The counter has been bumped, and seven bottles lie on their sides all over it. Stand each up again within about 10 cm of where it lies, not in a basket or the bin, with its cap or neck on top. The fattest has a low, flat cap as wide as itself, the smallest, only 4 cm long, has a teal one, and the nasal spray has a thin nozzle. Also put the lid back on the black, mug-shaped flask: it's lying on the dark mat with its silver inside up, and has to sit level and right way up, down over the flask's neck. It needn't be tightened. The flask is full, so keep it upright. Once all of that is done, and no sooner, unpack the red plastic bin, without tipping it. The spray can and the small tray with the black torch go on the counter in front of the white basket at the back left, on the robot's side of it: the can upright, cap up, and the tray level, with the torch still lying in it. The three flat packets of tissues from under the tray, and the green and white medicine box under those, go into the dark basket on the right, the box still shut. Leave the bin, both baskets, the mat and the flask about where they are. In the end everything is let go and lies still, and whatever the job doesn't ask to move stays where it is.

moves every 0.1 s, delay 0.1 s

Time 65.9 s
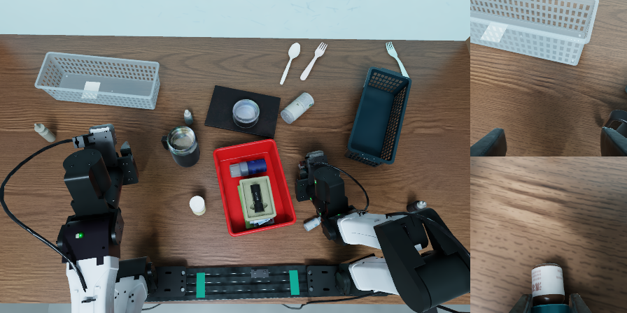C570 R553720326484565574598501520019 L438663319484554582598502518050

R500486501499504505490
R500473501498508510490
R501473501496514517490
R500477506496519524504
R502487505491523527500
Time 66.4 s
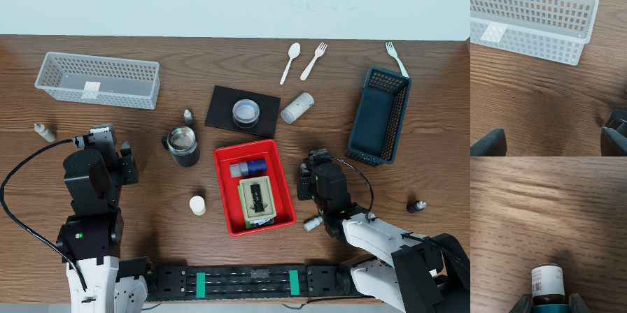C570 R554716324485569570599508513019 L438663319484554582598502518050

R504493501488526530490
R503492502487530533490
R501491502485533536504
R498495499480537538500
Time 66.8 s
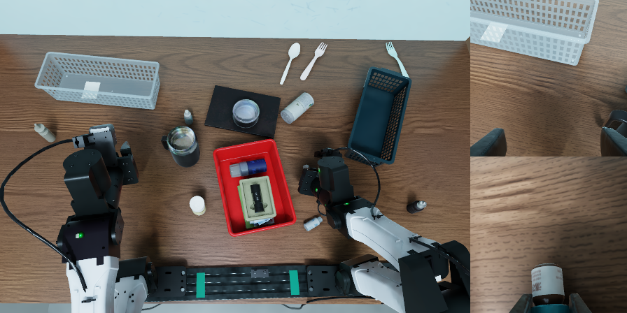C570 R555716323486577562594530484019 L438663319484554582598502518050

R496498497477541539490
R493497496476543539490
R491498495474544537504
R490496495474544536500
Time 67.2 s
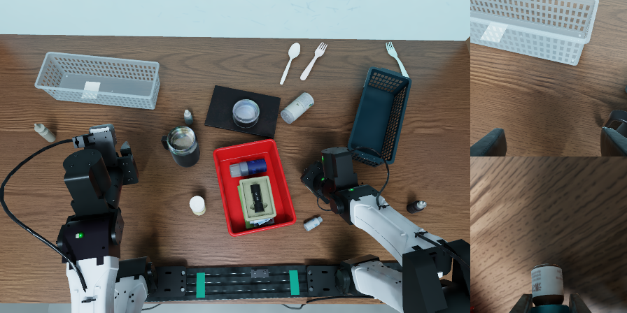C570 R555716320481586547567546442019 L438663319484554582598502518050

R490495496475544535490
R489494498473542534490
R488493499471540534504
R489490507471536535500
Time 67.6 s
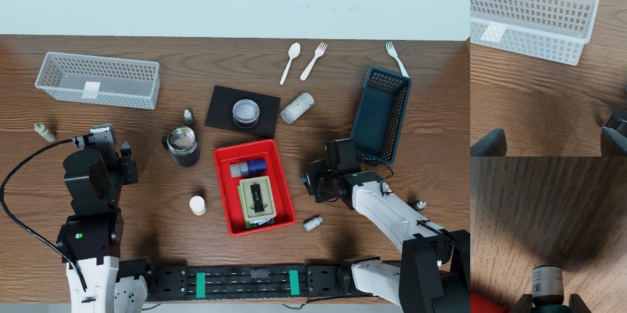C570 R553716318471591531522538410019 L438663319484554582598502518050

R491487512472533535490
R494488515476526531490
R496489515480521526504
R498494512486516520500
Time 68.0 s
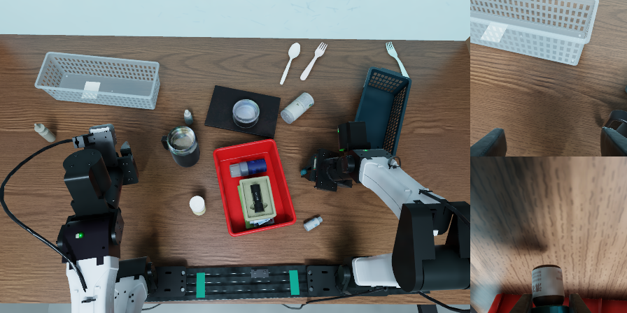C570 R552714322454587517484511402019 L438663319484554582598502518050

R500499510490513515490
R500510500492509511490
R501519494493506507504
R501513498498503505500
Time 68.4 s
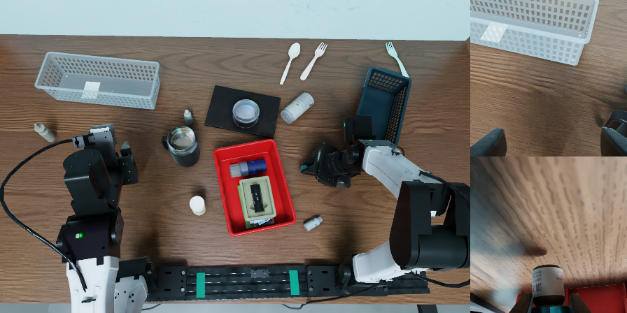C570 R552715325446583514473499404019 L438663319484554582598502518050

R502507501500501503490
R502502501501501503490
R502502500500501503504
R502502499500501503500
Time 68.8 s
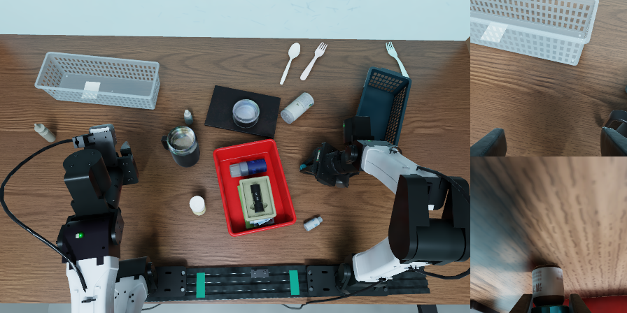C570 R552717326446583515473500404019 L438663319484554582598502518050

R502502499499502503490
R502502499499502503490
R502502499499502503504
R501502498
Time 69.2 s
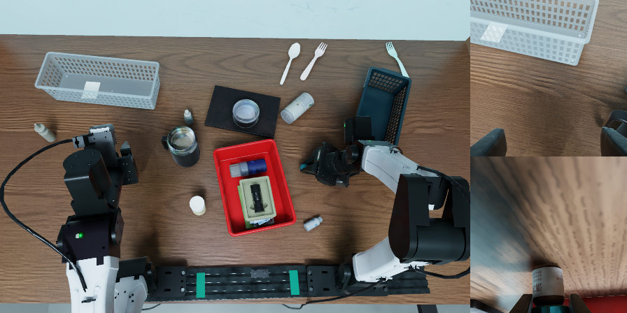C570 R553717326445582516473500404019 L438663319484554582598502518050

R500502497499501501490
R500502496
R499502496499500501504
R500502496
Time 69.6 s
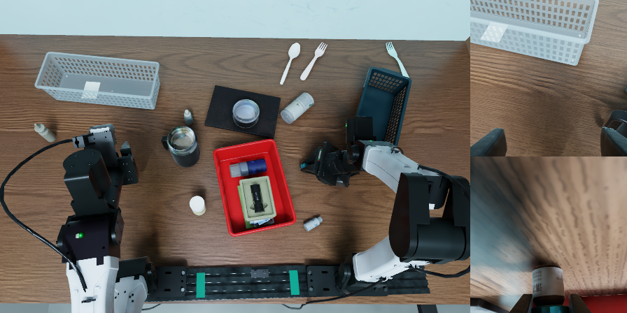C570 R553717327444581516472500404019 L438663319484554582598502518050

R500502497499500500490
R500502497
R501502498499500499504
R501502498
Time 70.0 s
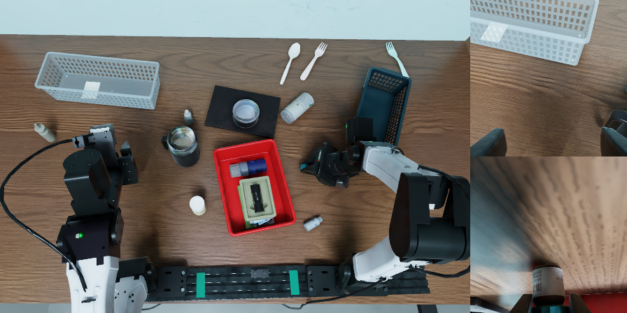C570 R553717326443581516472499404019 L438663319484554582598502518050

R501501498499500499490
R501501499
R501501499499500499504
hold
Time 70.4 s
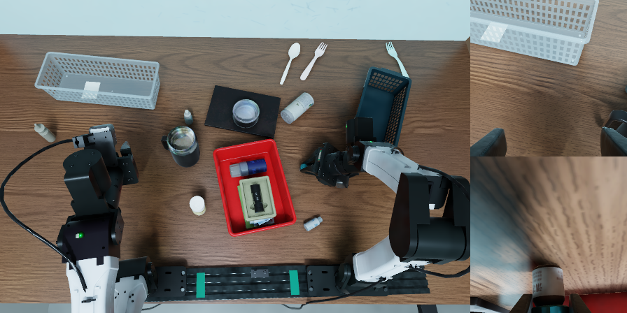C570 R552717326443581516472499404019 L438663319484554582598502518050

R501501500500500499490
R501501500500500499526
R501501500500500499527
R500500500500500499517
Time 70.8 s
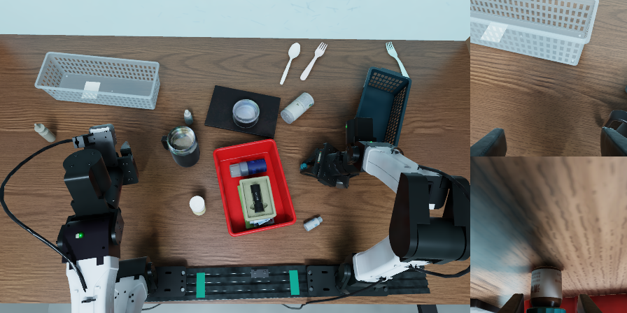C570 R553717326444581516472499404036 L438663319484554582598502518050

R499498501
R499498502
R499498502
R504479505504498500500
R510459508508497500500
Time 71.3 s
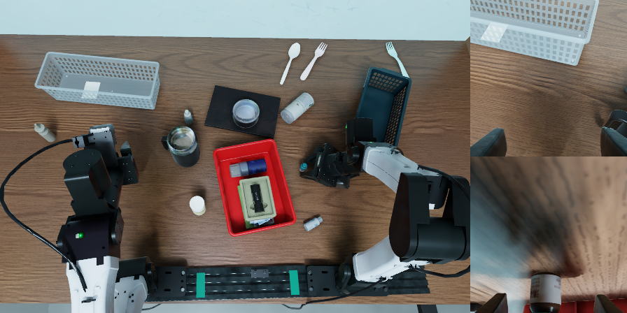C570 R553718325445582514472498404044 L438663319484554582598502518050

R513449509511496498500
R514446512514497497500
R504464486510493492500
R497481464505490488500
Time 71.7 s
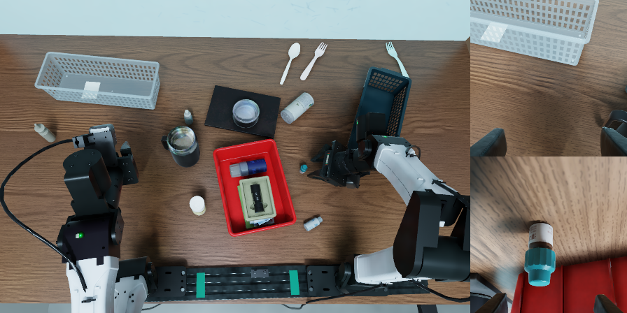C570 R556707322445583513474498403044 L438663319484554582598502518050

R495488450506484485500
R494491443506479485500
R505486462510473489500
R513482480512468492500
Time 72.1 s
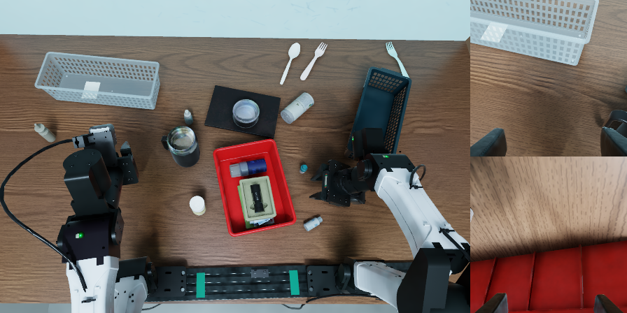C570 R554702305454588507489502401044 L438663319484554582598502518050

R519487486508460498500
R524487488506454501500
R522492489504455502500
R519495490505459502500
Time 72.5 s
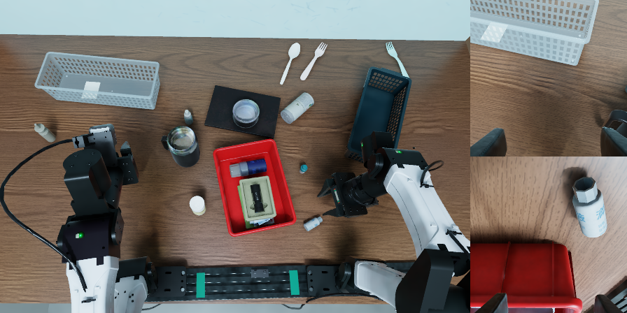C570 R560699295455588486524497403044 L438663319484554582598502518050

R513499495506470501500
R510502499505480501500
R503508500503492501500
R497513499500500502500
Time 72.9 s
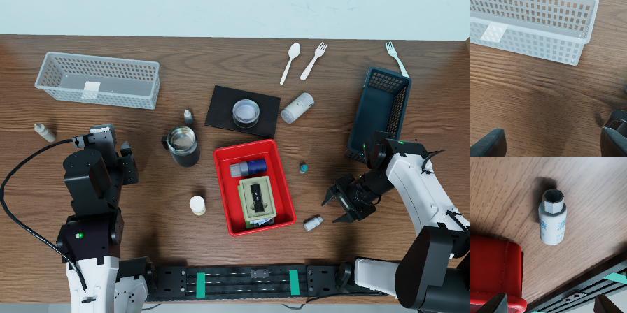C570 R563700291459587474550498414044 L438663319484554582598502518050

R496511498500503502500
R497506498
R498501501
R498500503
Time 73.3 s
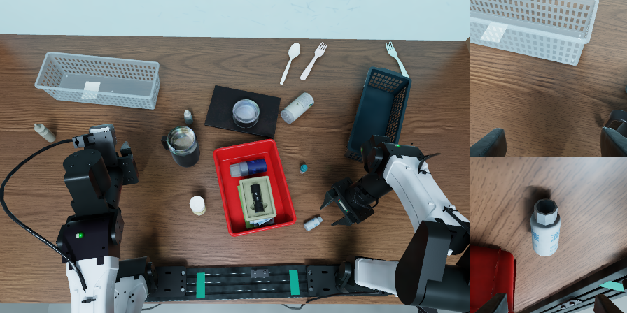C570 R563703290459587473551498414044 L438663319484554582598502518050

R498500503
R498500503
R498499502
R498499501
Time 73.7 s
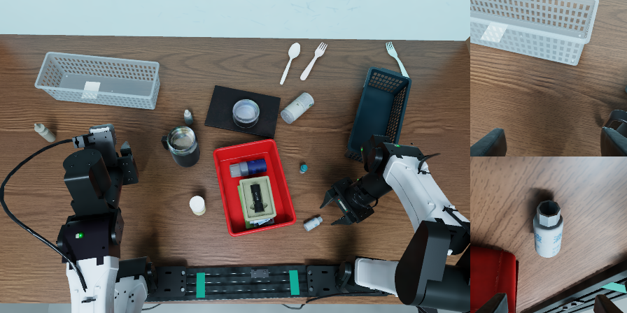C570 R563703290458587474550498413044 L438663319484554582598502518050

hold
hold
hold
hold
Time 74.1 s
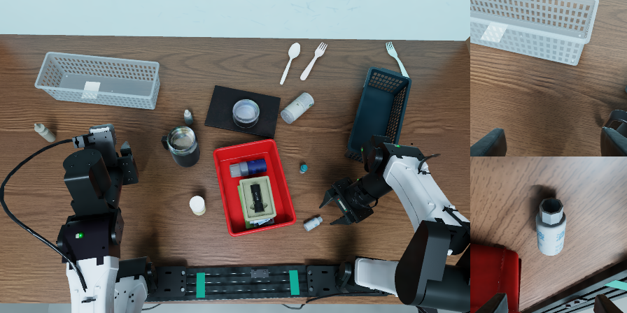C570 R562703290457587474549499413044 L438663319484554582598502518050

hold
R492519497499502500500
R484538493498504501500
R482540487495504502500
R482534484493502502500
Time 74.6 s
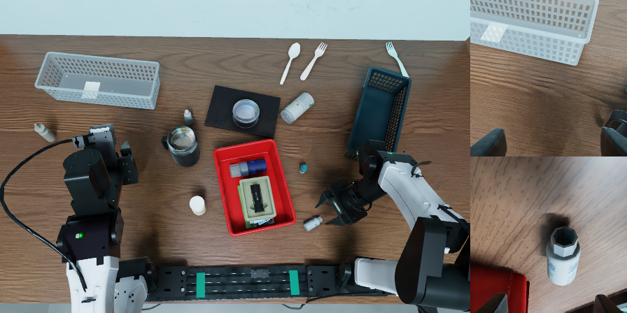C570 R561711291456587479546502411044 L438663319484554582598502518050

R489522490497499500500
R494514494499496499500
R497507496499496499500
R498504496499496499500
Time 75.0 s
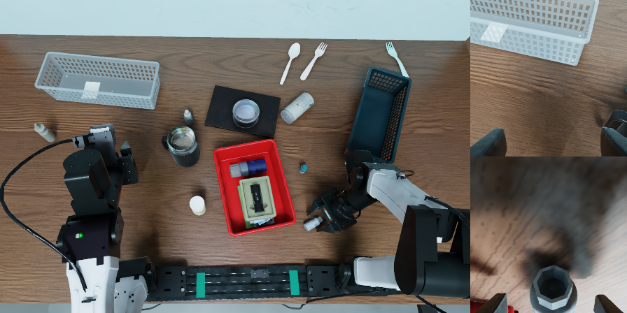C570 R558718288455587477546500411044 L438663319484554582598502518050

R498503496498497499500
R498502497499497499500
R499502497499497499500
R499502497499497499500
R499502497499498499500
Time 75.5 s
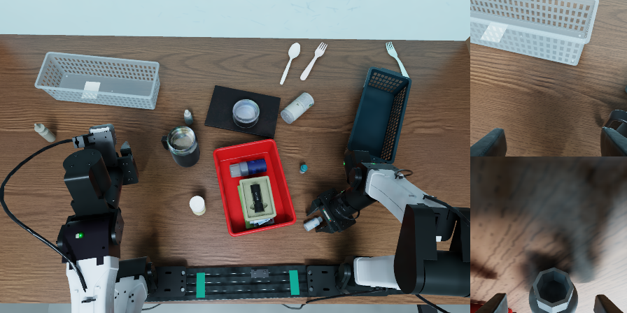C570 R557719288456587476547500412044 L438663319484554582598502518050

R500502498
hold
hold
hold
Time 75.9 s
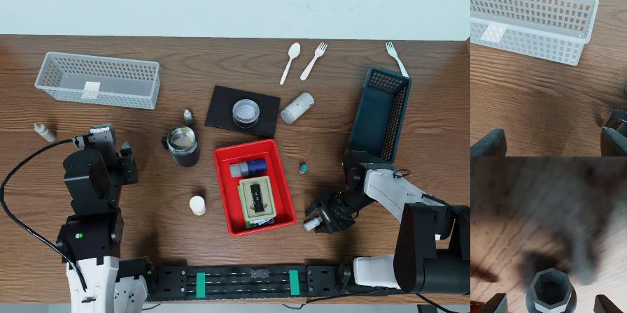C570 R557719287456586475548499412044 L438663319484554582598502518050

hold
R501500500500499499470
R501500500500499500470
R500500501500500500486
R500500501500500500494
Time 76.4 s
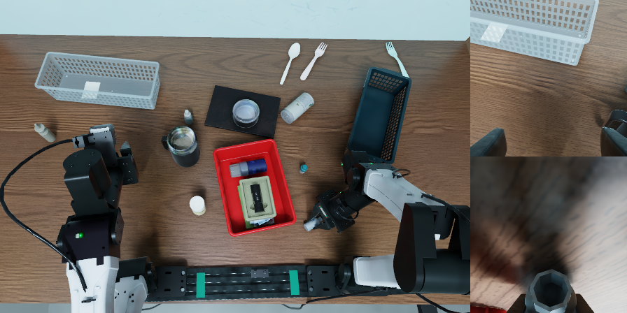C570 R557719287457587475548499412021 L438663319484554582598502518050

R500500501500500500494
R500500501500500500494
R501485507506496501504
R502470514512491503500
R503473515521484505500
R503484516528478507500
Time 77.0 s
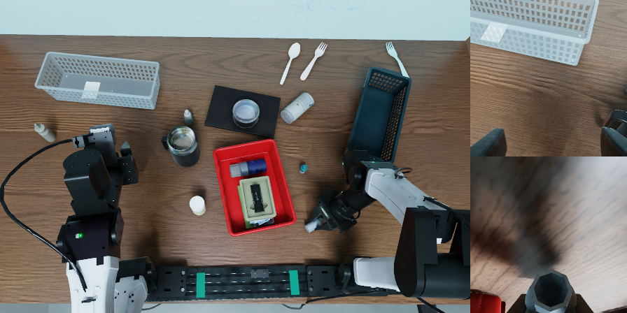C570 R557716287457587475552502415021 L438663319484554582598502518050

R503492513533470508500
R502495512537464509500
R500493514541460509500
R498492515543459509500
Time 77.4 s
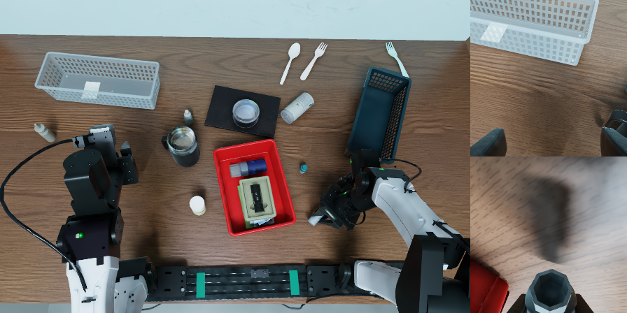C570 R559714291457590491573530439021 L438663319484554583598502518050

R497491515544459510500
R495490514544459510500
R494489514546460509500
R494488514548460509500
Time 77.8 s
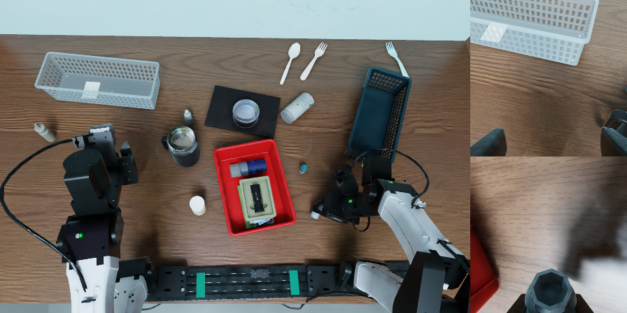C570 R560714296450586510585551488021 L438663319484554583598502518050

R493489513547462508500
R492491511547462507500
R491490510547463505500
R490489509548465504500
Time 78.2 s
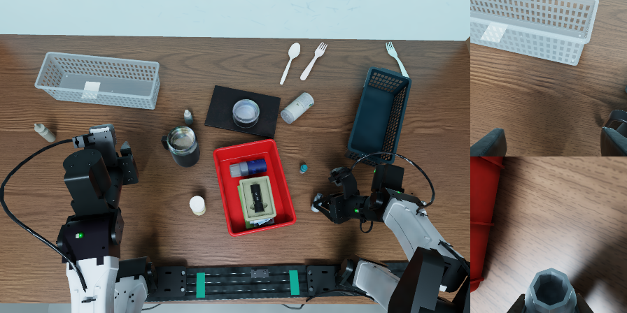C570 R560714300439575526577549540021 L438663319484554583598502518050

R491487511548468503500
R491487509546471502500
R492489507539477502500
R494491506533482502500
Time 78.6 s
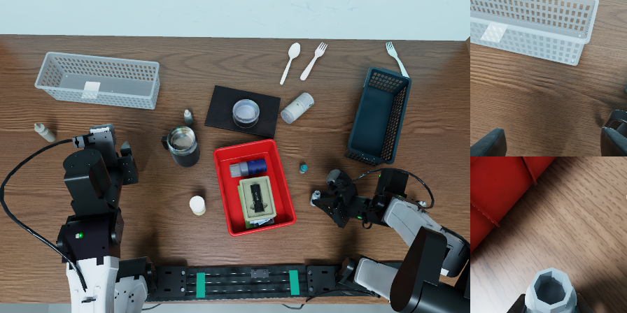C570 R559714304430563534558522578021 L438663319484554583598502518050

R495495504525488502500
R497498503519492503500
R497502500511496504500
R498506500507498505500
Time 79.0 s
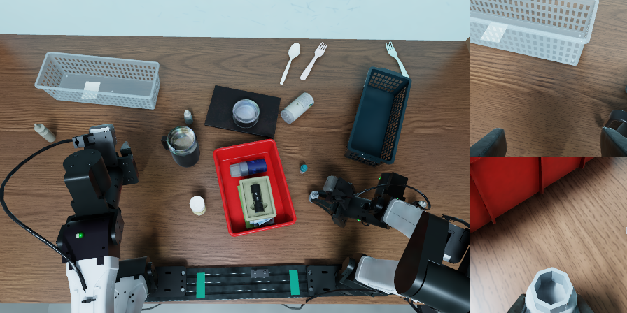C570 R558716305426556538547502588021 L438663319484554583598502518050

R496503500503499505500
R495504498499500504500
R497504496
R499504496497501501500
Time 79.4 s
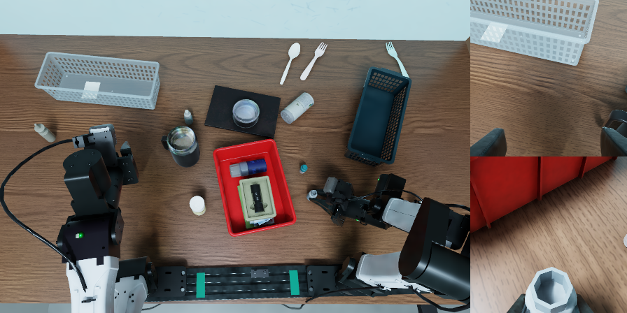C570 R557717306423550540546499589021 L438663319484554583598502518050

R499504495497501500500
R499504495497501500500
R499504495497501500500
R499504495497501500500
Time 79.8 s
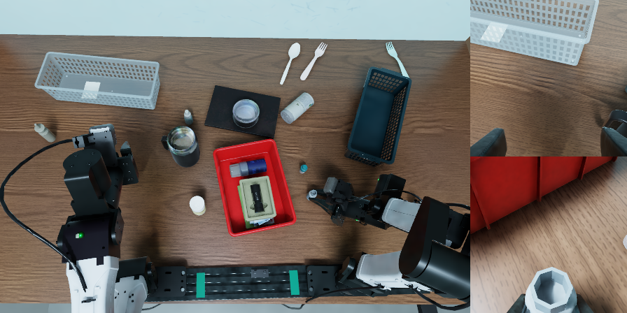C570 R557717307423550540546499589021 L438663319484554583598502518050

R499504495497501500500
R499504495496501500500
R503498503502499498540
R506492510507497496540
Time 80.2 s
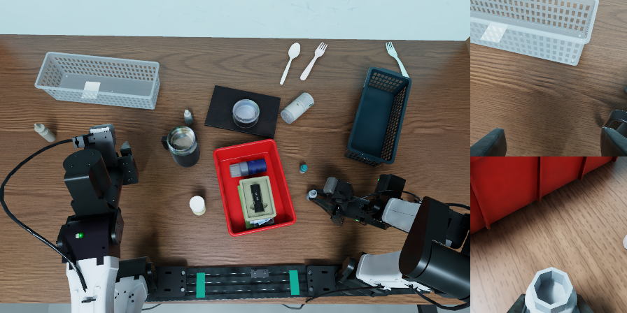C570 R558717306424551540546499589039 L438663319484554583598502518050

R514480507509497496530
R522468504509497496510
R526464503505501495505
R528466506501503493500
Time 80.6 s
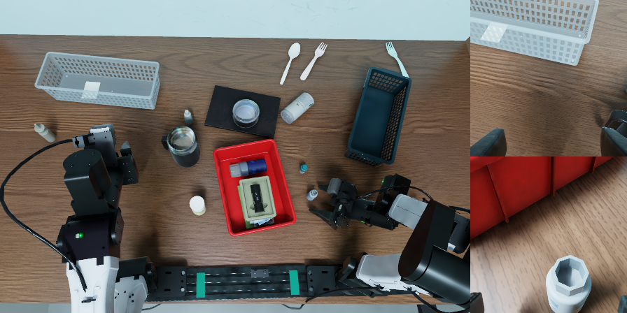C570 R560713303423553535544505589069 L438663319484554583598502518050

R518472513486511494500
R509476519474518494500
R502474528465531493500
R500472532461542492500
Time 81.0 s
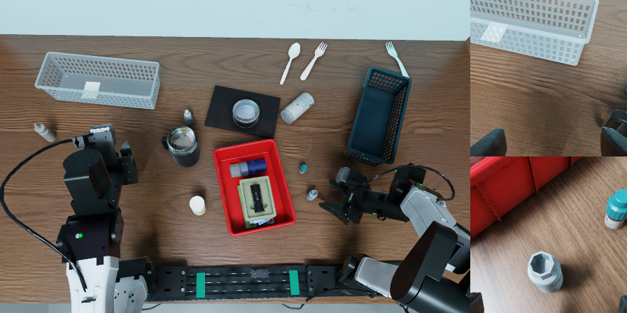C570 R563705307432567530554518582069 L438663319484554583598502518050

R501469548468555488500
R503468563476563485500
R499473575485568483500
R497478582492571482500
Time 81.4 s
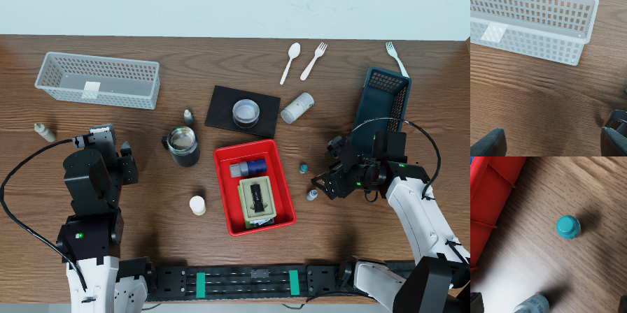C570 R560699319455583533582524553069 L438663319484554583598502518050

R494485578498572483500
R495486571504570484500
R497482563512567485500
R498480558517564486500
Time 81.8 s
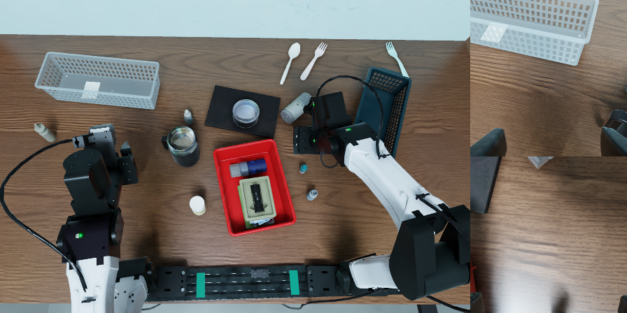C570 R551698342496591542600505498069 L438663319484554583598502518050

R497481554522559487500
R494481554528555489500
R493483548529546491500
R492485541529538493500
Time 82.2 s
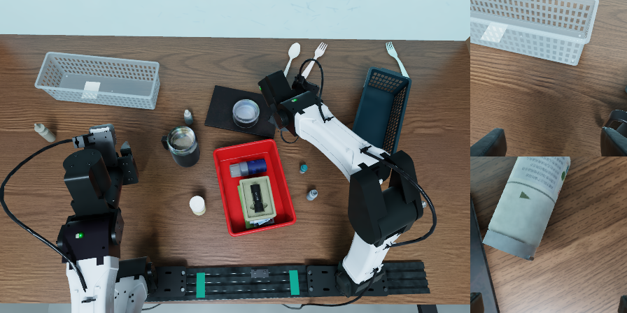C570 R546698358535582545585493448069 L438663319484554583598502518050

R494490531524527495500
R494495525519518497500
R502504515509510499500
R509511509502504500500
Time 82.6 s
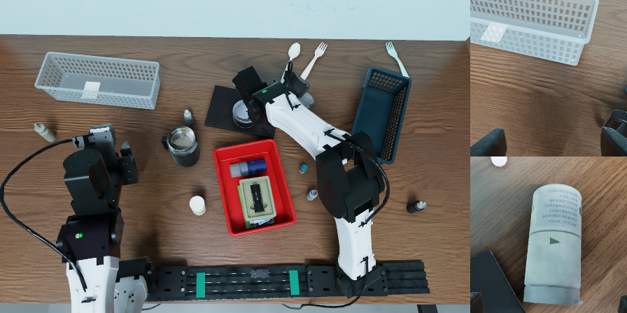C570 R542700366551571549569499428069 L438663319484554583598502518050

R509507505
R507503503
R508502502
R508501502
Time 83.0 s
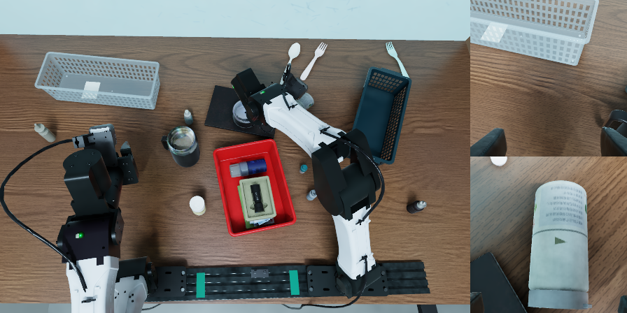C570 R542702367551570549569501427069 L438663319484554583598502518050

R508501502
R508501502
R507501502
R504501501
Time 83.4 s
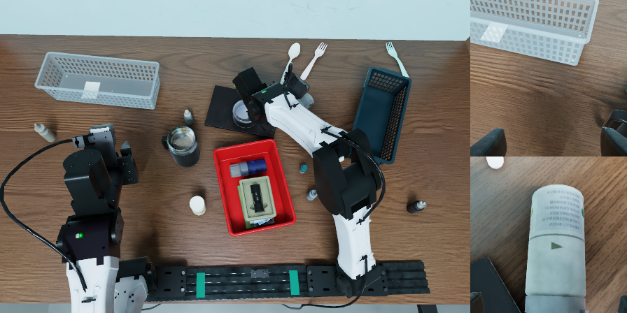C570 R543702368552570549568500427069 L438663319484554583598502518050

hold
hold
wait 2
R507521506498499500500
R515541512495498500500
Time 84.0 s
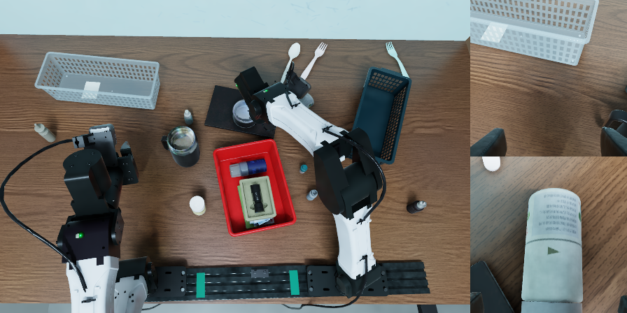C570 R544702368552570549568501427069 L438663319484554583598502518050

R521547511493498499500
R520542508493498498500
R511521507498499499500
R504506507502501500500
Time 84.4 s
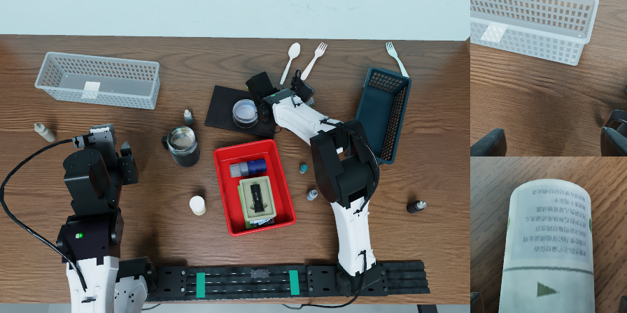C570 R550716372552572546568498427069 L438663319484554583598502518050

R501500504
R501500502
R501500502
hold
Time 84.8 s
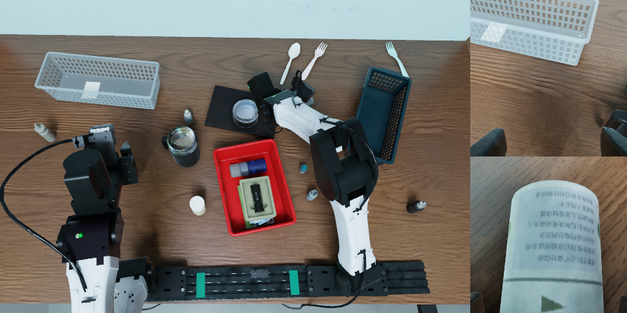C570 R550717373552571547568499427069 L438663319484554583598502518050

hold
hold
R501499502
R501498502
R500497502
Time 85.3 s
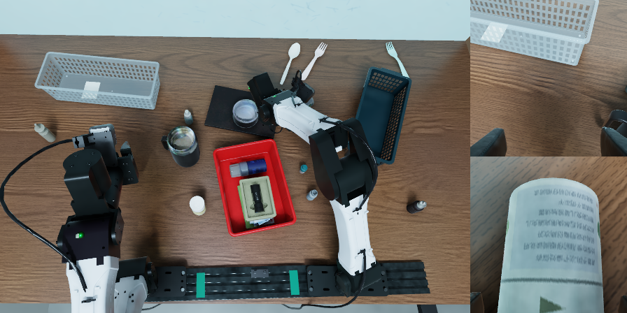C570 R551718373552572547568499427069 L438663319484554583598502518050

R500497502
R500497502
R500497502
R500497502
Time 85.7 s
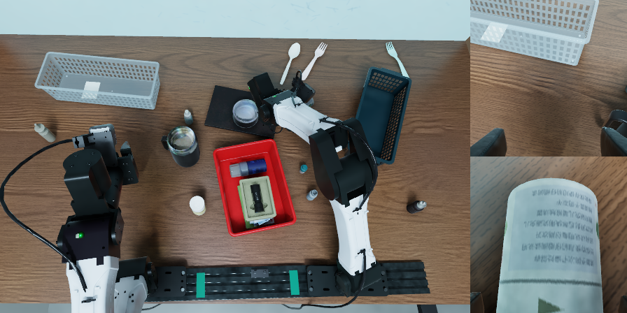C570 R551718373552571547567499426069 L438663319484554583598502518050

R499497502
R499497502
R499498501
hold
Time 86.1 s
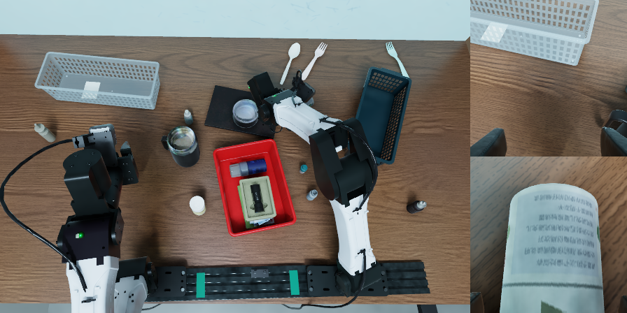C570 R551717374552571547567499426069 L438663319484554583598502518050

hold
hold
R500500500500500500470
R500500500500500500470
R500499500500500500486
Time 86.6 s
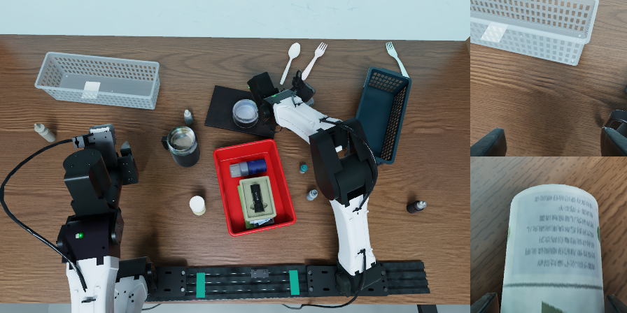C570 R551717374552571547567499426050 L438663319484554583598502518050

R500499500500500500493
R500500500500500500493
R500500500500500500493
R496481503502501507490
R492462507503503514490
R487463507500506528504
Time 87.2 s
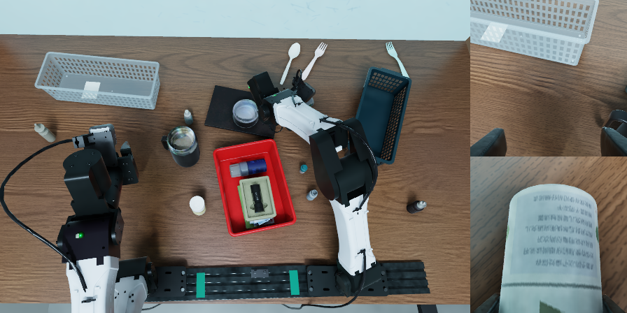C570 R551717373552572545567498426046 L438663319484554583598502518050

R483466508499509539500
R481469504495512550490
R477469501492515558490
R475472499488517560504
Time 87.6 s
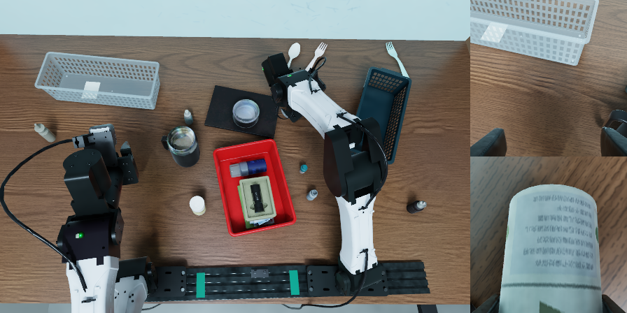C570 R551713374531589532555511417046 L438663319484554583598502518050

R474474499486517561500
R474473501485517560490
R475477499483516559490
R476483498482515557504
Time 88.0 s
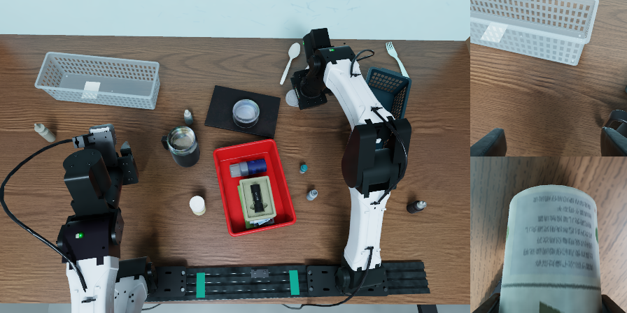C570 R551705375485597518524521405046 L438663319484554583598502518050

R478484498482515555500
R481484499485512547490
R484484500488511540490
R487487501491508530504
